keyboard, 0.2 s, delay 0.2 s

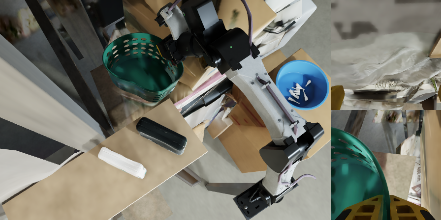R -6 691 354, -62 71 34, 67 26 70, 4. L -339 668 -225, -46 54 70, 84 0 55, 94. Camera 859, 0 97 25, 100 0 0

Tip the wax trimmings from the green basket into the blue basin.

R> a7 f12 w1 i1 q1 l1 x4
